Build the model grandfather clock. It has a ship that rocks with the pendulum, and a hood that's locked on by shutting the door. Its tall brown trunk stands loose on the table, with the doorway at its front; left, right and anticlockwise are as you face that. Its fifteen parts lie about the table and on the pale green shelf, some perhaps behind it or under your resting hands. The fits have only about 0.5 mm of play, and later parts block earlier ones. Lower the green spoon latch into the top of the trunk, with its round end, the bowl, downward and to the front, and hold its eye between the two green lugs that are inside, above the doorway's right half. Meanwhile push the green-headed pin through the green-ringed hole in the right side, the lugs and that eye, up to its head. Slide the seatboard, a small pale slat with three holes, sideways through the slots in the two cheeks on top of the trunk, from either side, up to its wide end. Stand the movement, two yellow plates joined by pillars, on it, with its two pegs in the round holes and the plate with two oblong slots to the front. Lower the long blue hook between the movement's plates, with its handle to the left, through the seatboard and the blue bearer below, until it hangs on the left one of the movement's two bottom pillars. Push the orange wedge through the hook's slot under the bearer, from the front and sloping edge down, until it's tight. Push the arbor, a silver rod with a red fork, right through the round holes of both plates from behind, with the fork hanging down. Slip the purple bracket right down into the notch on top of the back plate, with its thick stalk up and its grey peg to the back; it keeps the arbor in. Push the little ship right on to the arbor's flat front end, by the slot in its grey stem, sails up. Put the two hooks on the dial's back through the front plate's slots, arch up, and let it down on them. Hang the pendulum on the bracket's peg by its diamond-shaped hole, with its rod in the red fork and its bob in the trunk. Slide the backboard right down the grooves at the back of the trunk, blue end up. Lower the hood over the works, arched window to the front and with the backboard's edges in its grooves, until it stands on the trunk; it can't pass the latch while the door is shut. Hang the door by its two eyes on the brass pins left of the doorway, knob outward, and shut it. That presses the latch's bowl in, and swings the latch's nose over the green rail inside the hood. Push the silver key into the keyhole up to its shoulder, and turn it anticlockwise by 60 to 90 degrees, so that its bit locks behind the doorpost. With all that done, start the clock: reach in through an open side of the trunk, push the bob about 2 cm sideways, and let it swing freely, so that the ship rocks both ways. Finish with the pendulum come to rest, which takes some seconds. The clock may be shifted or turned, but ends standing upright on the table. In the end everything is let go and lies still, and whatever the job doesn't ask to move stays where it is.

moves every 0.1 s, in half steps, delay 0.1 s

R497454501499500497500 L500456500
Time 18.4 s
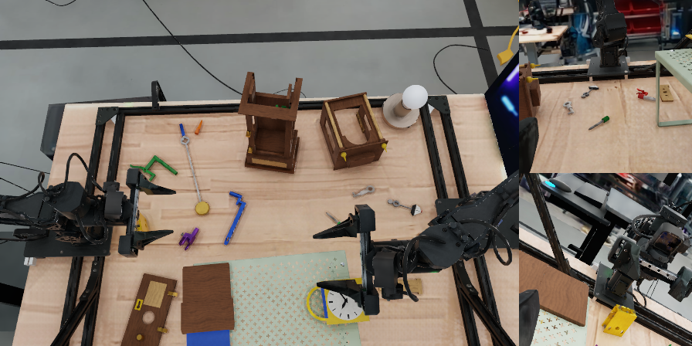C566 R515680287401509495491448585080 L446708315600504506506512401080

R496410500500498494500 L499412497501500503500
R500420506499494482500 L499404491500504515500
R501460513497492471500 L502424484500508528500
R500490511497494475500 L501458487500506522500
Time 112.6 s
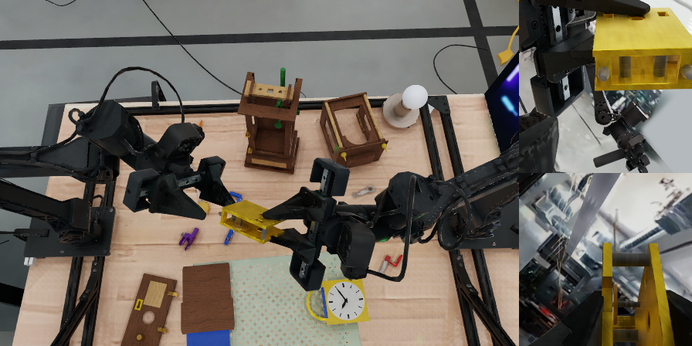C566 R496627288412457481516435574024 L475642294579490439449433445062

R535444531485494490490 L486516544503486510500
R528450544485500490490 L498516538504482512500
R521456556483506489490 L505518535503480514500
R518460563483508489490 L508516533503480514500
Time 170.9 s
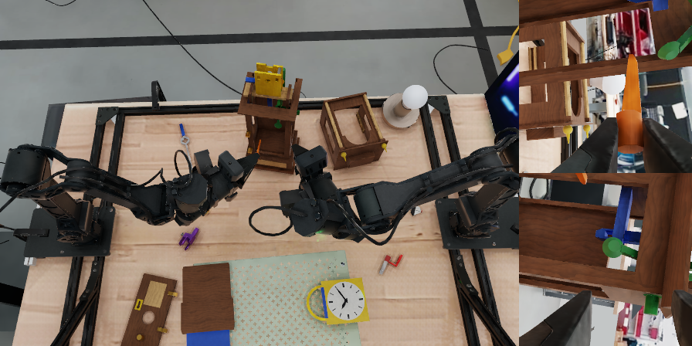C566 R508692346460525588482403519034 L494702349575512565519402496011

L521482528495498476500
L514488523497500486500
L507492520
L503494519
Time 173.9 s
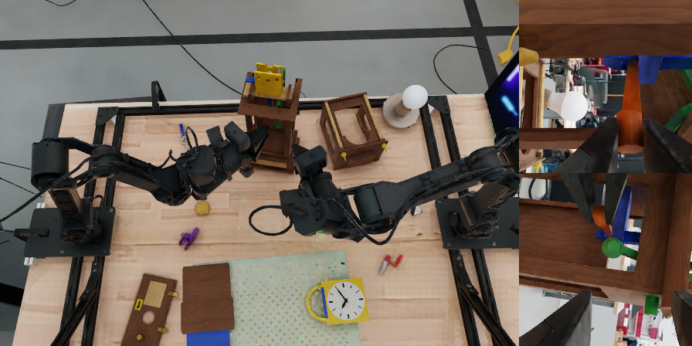C566 R508692346460525588481403518034 L499699364576505565507400499011

L504498517
L502498516
L501498513
L502498512
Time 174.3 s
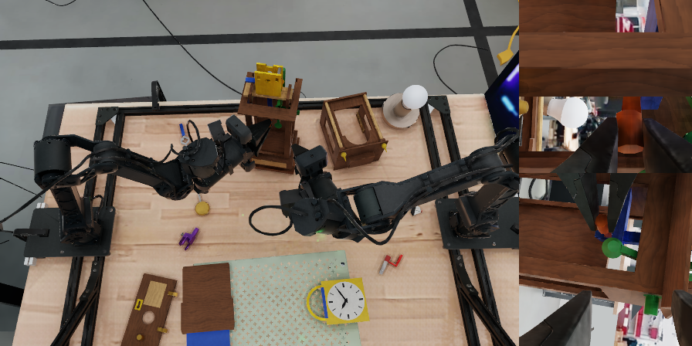C566 R508692346460525588481403518034 L499699367576505565507400499011

L503498510
L503496508
L502498505
L503498503
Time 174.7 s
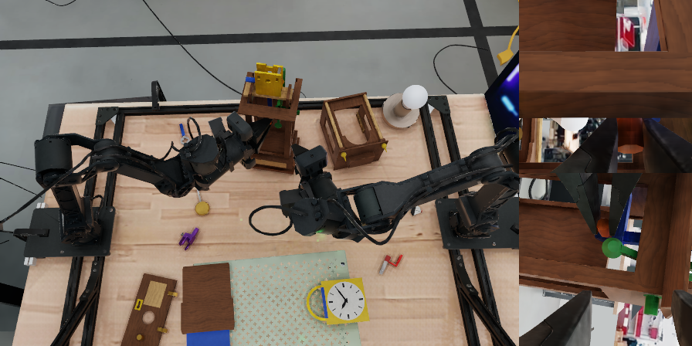C566 R508692346460525588481403518034 L500699369576505565507400499011

L500500504
L500502504
L498500504
L498500504
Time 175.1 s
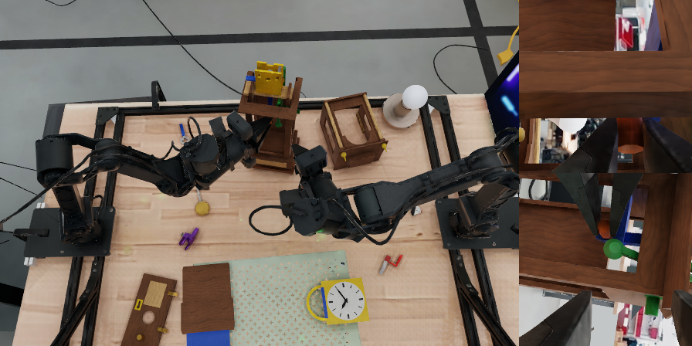C566 R508692346460525588481403518034 L500699369576505565507400499011

hold
hold
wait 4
L501498503
hold
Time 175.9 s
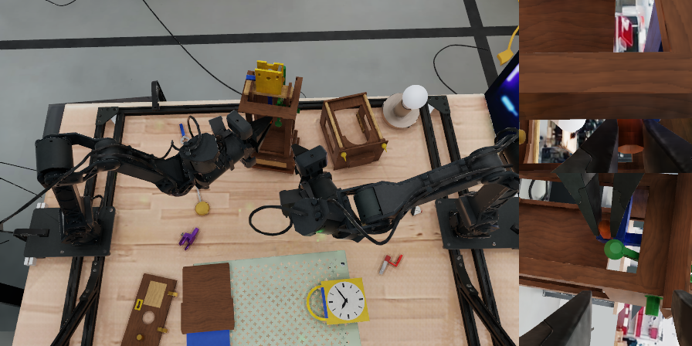C566 R508692346460525588481403518034 L500699369576504565507400499010

L502500501
L503500499
L501502498
hold
L498502499
L497500501
L499500502
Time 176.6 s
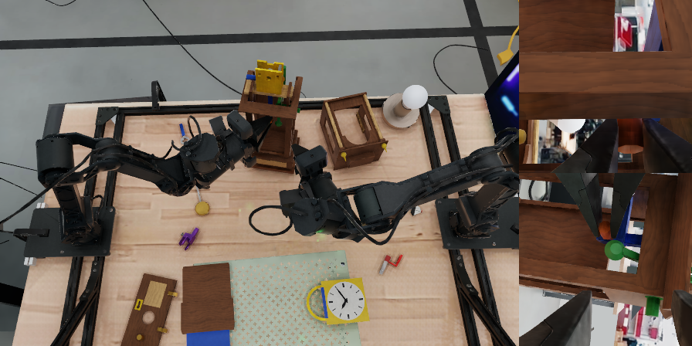C566 R508692346460525588481403518034 L500699369576504565506400499010

L500500500
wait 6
L500498500
L500496500
L503498499
L503502499
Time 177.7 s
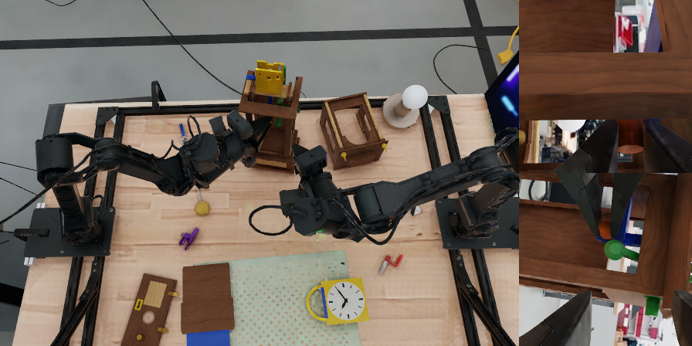C566 R508692346460525588481403518034 L500699369576505565507400499010

L502502501
L500502500
hold
L497500501
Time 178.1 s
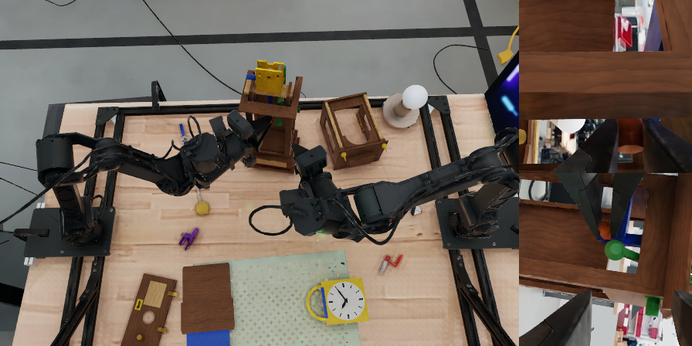C566 R508692346460525588481403518034 L500699369576504565506400499010

L499500502
hold
hold
hold
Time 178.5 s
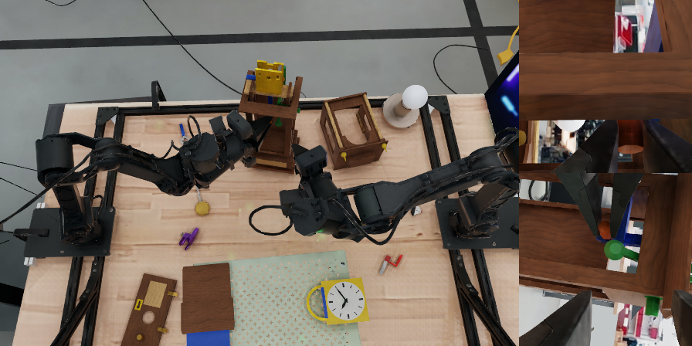C566 R508692346460525588481403518034 L500699369576504565506400499010

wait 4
L501500498
L500500496
L500500496
hold
hold
hold
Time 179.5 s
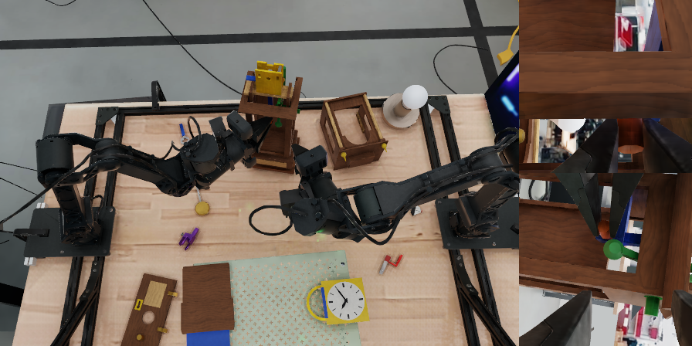C566 R508692346460525588481403518034 L500699369576504565506400499010

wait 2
L500500500500502500517
L500500500500500500517
L500500500500500500512
hold
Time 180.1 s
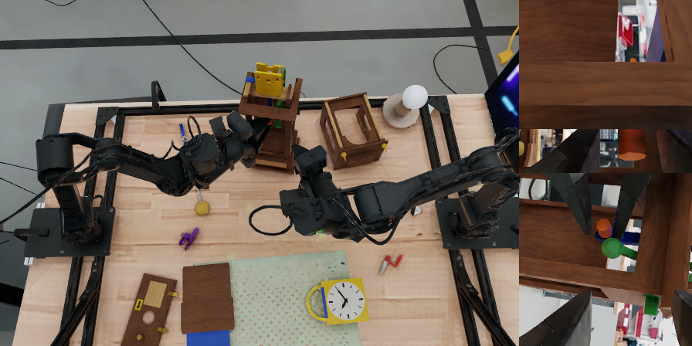C566 R508692346460525588481403518034 L500699369576505565507400499026

hold
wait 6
R515520484489492491500 L491500490
R529538466478484485500 L480500479
R542548461471484480500 L476500473
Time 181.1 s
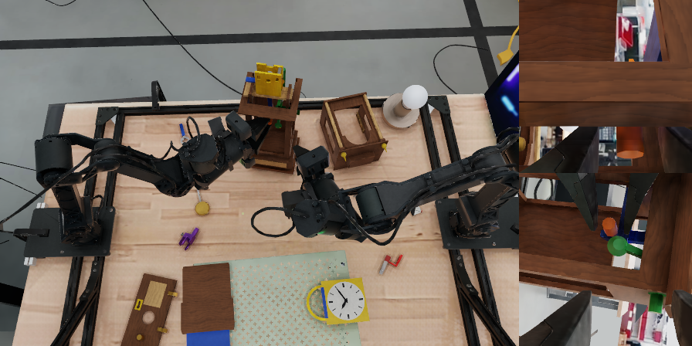C566 R511695343457533584475406524034 L498699367576504565507400499026

R545548464471486480500 L477500476500502500500
R531530478484492487500 L486502486
R532530479484492487500 L483502482
R540538471477488482500 L475502477
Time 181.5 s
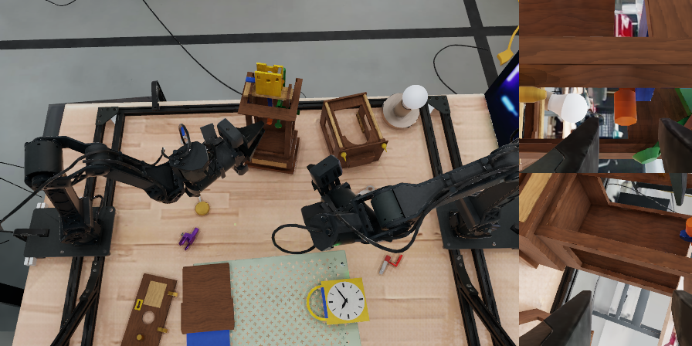C566 R518702337456548576464413535034 L494699364576504564507400499026

R531532478482492486500 L480502481
R531532476482492486500 L482502482
R542538472479490483500 L477502478
R533530477482492486500 L482502482
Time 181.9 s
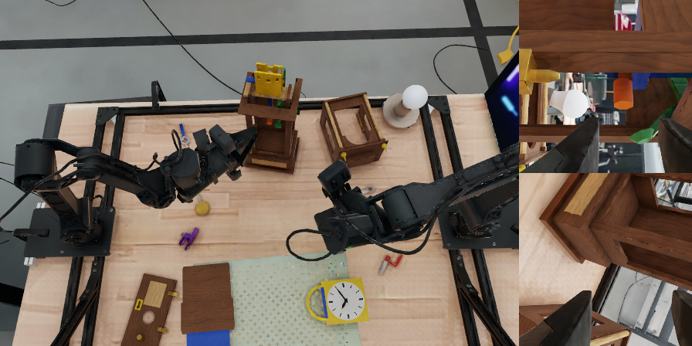C566 R526710332459565564451425544034 L490699360577504564506400499026

R531532476482490486500 L491500494
R540538471478490485500
R533532477484492487500
R533532477482492486500
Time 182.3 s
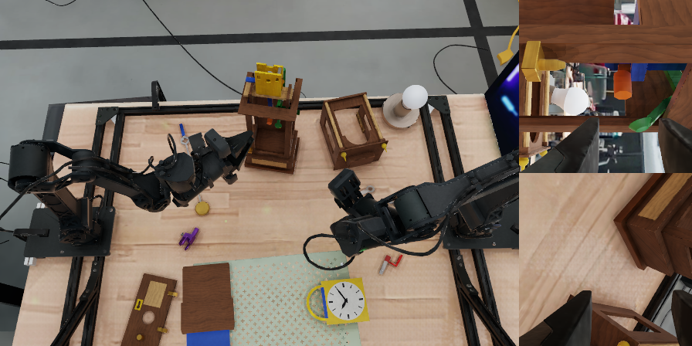C566 R533716327462576553441436550034 L489699359576504564506400499026

R542538472477490482500
R533532477483492484500
R534532475483490484500
R542538470479488483500
